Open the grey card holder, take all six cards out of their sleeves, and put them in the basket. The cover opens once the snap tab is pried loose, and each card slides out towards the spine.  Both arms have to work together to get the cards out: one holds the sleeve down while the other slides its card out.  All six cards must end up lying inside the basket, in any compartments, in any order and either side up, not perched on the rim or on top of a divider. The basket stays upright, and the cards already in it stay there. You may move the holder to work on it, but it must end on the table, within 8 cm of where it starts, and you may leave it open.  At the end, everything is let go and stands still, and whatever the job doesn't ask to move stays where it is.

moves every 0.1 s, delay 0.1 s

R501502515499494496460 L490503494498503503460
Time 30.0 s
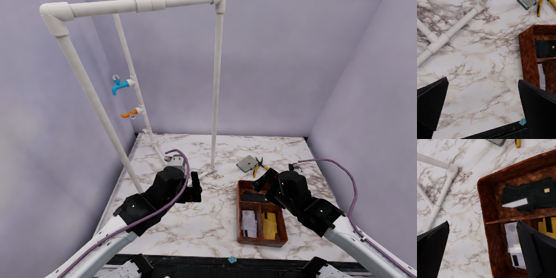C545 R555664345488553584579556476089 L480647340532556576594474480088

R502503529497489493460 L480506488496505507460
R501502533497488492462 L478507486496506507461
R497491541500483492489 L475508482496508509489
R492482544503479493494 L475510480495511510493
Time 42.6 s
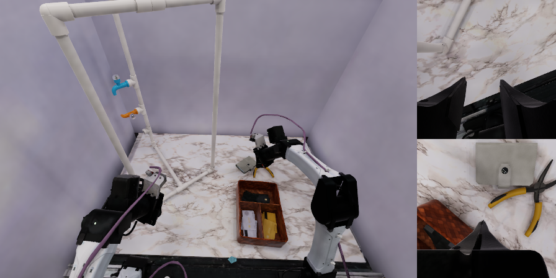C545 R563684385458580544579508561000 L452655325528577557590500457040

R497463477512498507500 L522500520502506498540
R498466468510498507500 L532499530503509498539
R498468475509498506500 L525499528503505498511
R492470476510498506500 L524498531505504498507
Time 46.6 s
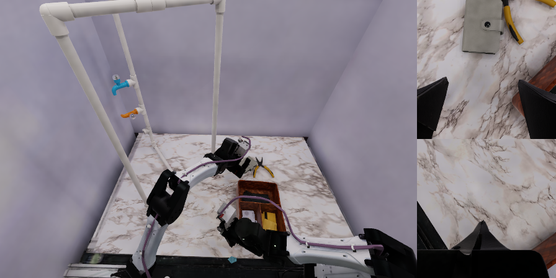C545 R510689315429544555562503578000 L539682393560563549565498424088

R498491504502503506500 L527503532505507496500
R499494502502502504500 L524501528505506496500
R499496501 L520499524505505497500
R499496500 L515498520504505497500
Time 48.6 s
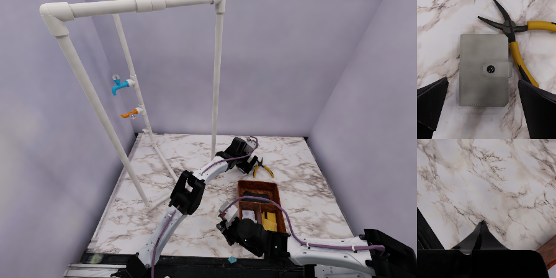C545 R509687317428538558564504576000 L554693408566559548560498420088

L499498501
L498503500
L498503500
L498503501
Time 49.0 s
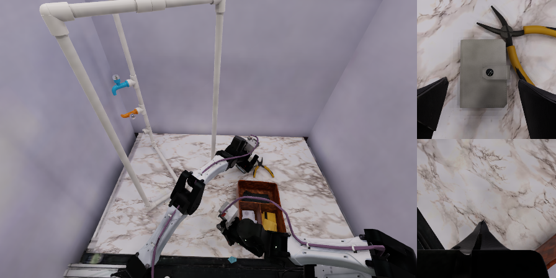C545 R509687317429539558564504576000 L555691408567558547558499419088

L498502501
L498502501
L498501501
hold
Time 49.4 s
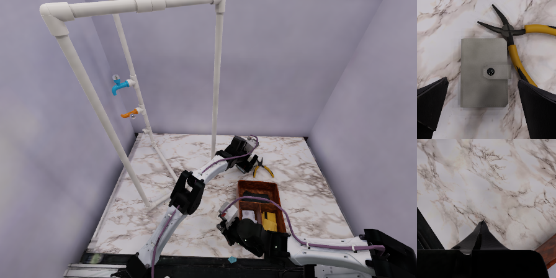C545 R510687317429539558564504576000 L554692408567558547558499419088

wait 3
L499504499
L499506498
L498509497
L497510497500499500500
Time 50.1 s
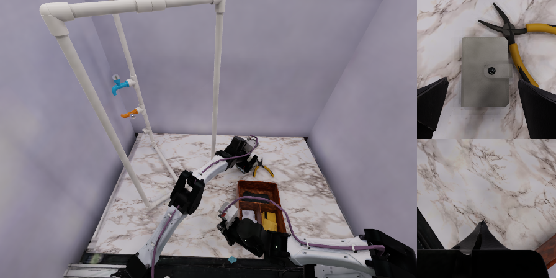C545 R509687317429539558564504576000 L554693408566559547559499419088

L498507498
L499500500503498498500
L501495502504498498500
L501493503504498497500
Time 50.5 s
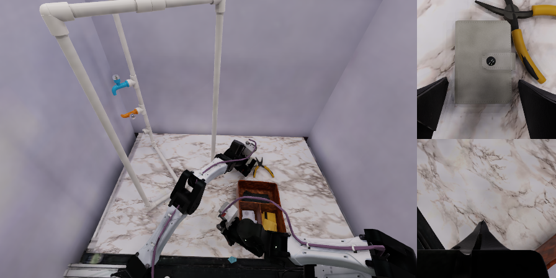C545 R509687317429539558564504577000 L552700406565562545559498419088

L502488504505498497500
L502490504505498497500
L502492504504498498500
L500500500500500500500
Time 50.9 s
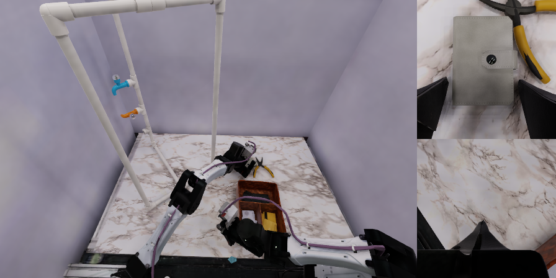C545 R509687317429539558564504577000 L553702406565561545559498419088

L500500500
hold
hold
L500499500500500500473
L500499500500500500473
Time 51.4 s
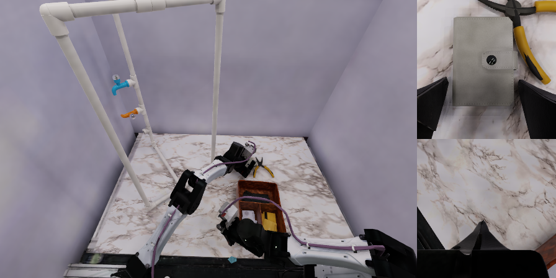C545 R509687317429539558564504577000 L553702406565561546559498419085

L500499500500500500480
L501499500500500500490
L501499500500500500490
L501499500500500500490
hold
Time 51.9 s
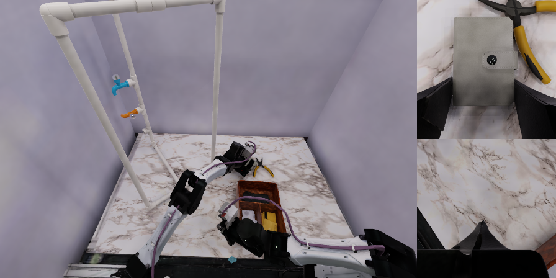C545 R509687317429539558564504577000 L553702406565561546559498419072

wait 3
L498485499
L494470497501500499490
L488462492501499499490
L482454488501498499490
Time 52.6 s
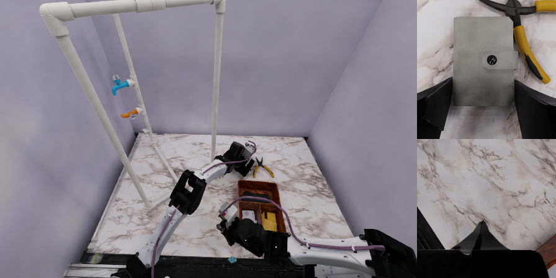C545 R509687317429539558564504577000 L552702406565561545559498419073

L474446481502496498490
L471439480504494497490
L470436480506493496490
L471435483507492495490
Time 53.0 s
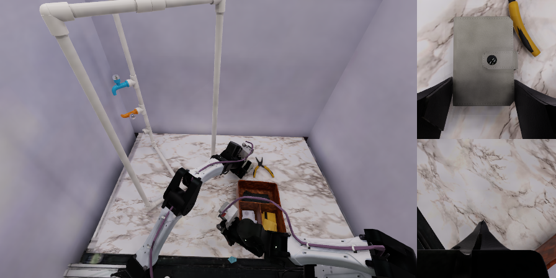C545 R509687317429539558564504577000 L545697399562566543560496420073

L471444481508492494490
L469453478508492494490
L472463480507493495490
L473465480507493495490
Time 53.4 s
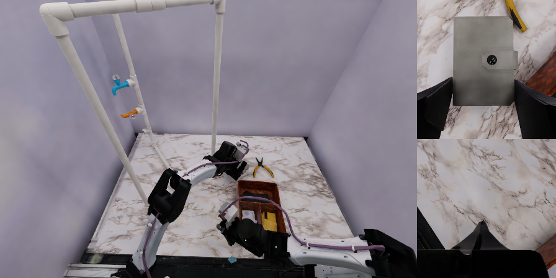C545 R509687317429539558564504577000 L535688390560567545563496422073

L473464480508493494490
L474466480508493494490
L472467478508498494490
L473469478509502494490
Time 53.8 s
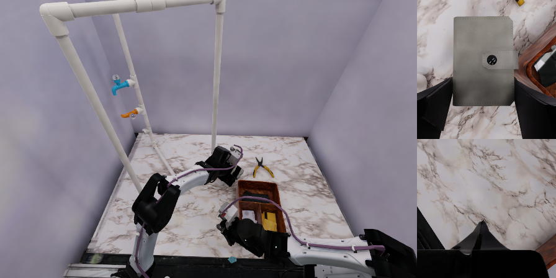C545 R509687317429539558564504577000 L527685381558567546565496424073

L474475479508505494490
L474481474507511494490
L477483472508516494490
L479486471507518494490
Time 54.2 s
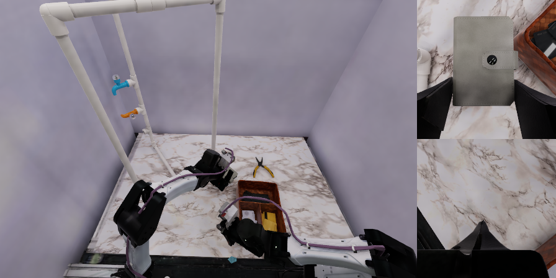C545 R509687317429539558564504577000 L517683374560566545563496422073

L479487468507521495490
L480487466508523494490
L481489465507522495490
L481495465506525495490
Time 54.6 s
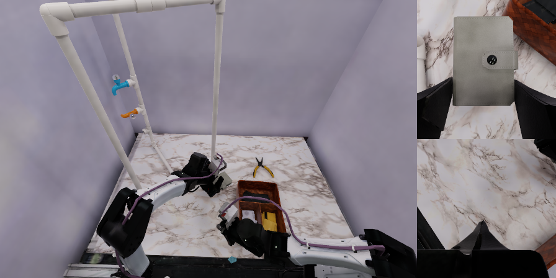C545 R509687317429539558564504577000 L509683366568564536550495414073

L483499467505528496490
L483506467503531497490
L483510464502532497490
L484512461501534497490
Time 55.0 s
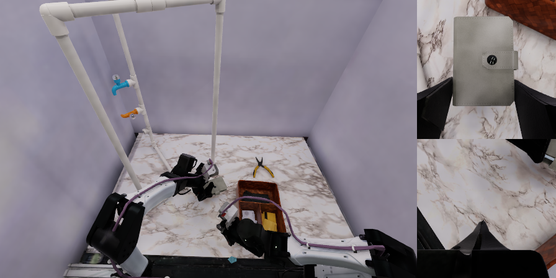C545 R509687317429539558564504577000 L503683361575562523531497405073

L485513461500534497490
L485515462499535497490
L486512464499534496490
L488510466500532494490
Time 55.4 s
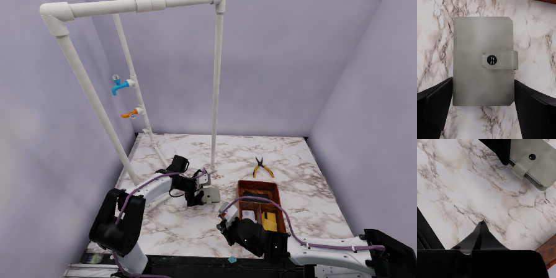C545 R509687317429539558564504577000 L497688354577563501504497400073

L489509465499528494490
L493507467498523493490
L495505471498519493490
L498502476498514493490
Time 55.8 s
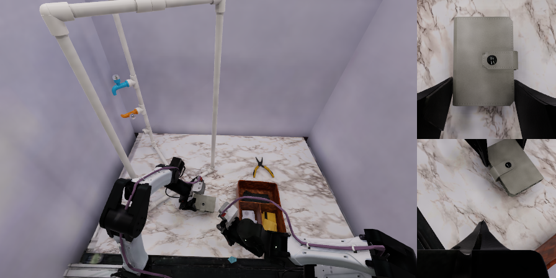C545 R509687317429539558564504577000 L493694348575564482479498402072

L499500479498511493490
L500499481497508494490
L501499483497507494490
L501500484496506494490
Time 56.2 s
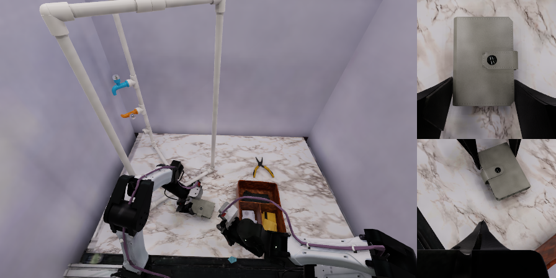C545 R509687317429539558564504577000 L491696345574563475468500405072

L500500485495505495490
L500499485495504495490
L501496487495502495490
L502494488495501495490
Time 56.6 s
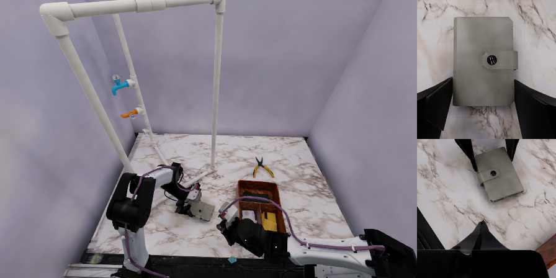C545 R509687317429539558564504577000 L491699343573563471463500407072

L503493489495500496490
L503493489494500496490
L503493489494499496490
L503493489494499496490
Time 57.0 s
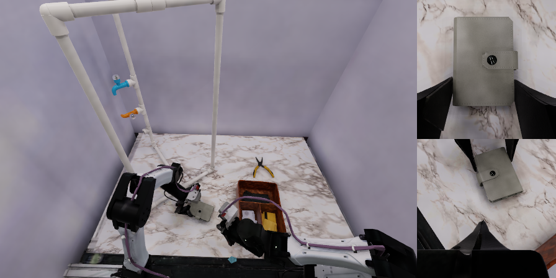C545 R509687317429539558564504577000 L491699343573562471462501407072

L503494490495499496490
L502495492496499497490
L501497494497500498490
L500498495
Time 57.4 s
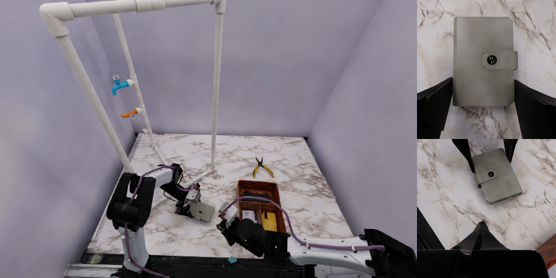C545 R509687317429539558564504577000 L491697342574559469463498407072

L500500497
hold
hold
hold
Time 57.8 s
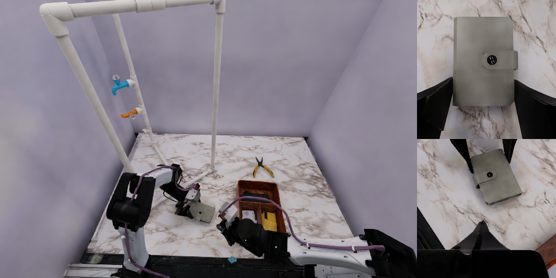C545 R509687317429539558564504577000 L491697341575558468463497407072

L500504499
L499507500
L499509500
L500511499
L500514499
L500515500
L500516501
L500516501
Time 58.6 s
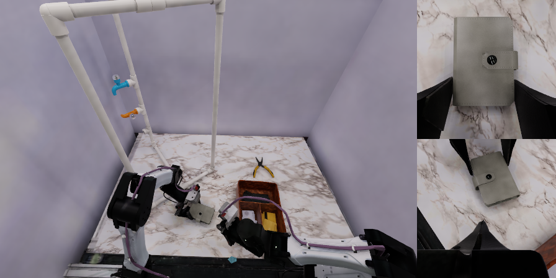C545 R509687317429539558564504577000 L491699340575558468463497407072

L500514501
L500515501
L500515501
L500515501
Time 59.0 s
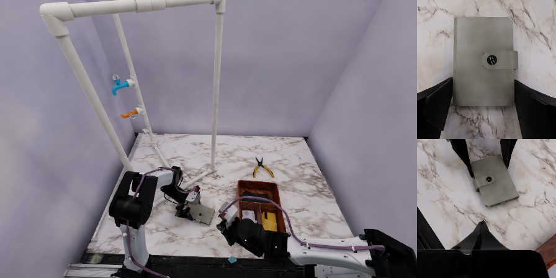C545 R509687317429539558564504577000 L491701340575558468463497407072

L500515501
L500500500500500500490
hold
hold
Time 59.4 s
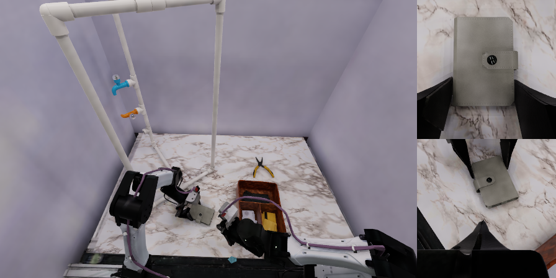C545 R509687317429539558564504577000 L491702341575557468463497407073

hold
L500501500500500500517
L500501500500500500517
L500501500500500500515
hold
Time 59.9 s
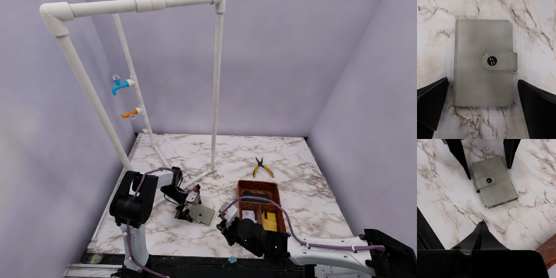C545 R509687317429539558564504577000 L491702341576557468463497407088

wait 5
L499492501
L500483502502500501500
L501476501499493504500
L503469503499486508500
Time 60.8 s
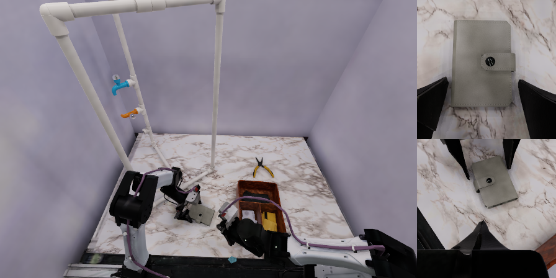C545 R509687317429539558564504577000 L491701340576557467463496407088

L504467503497480511460
L504472500495476514460
L502486499492474516461
L500497501492472517489
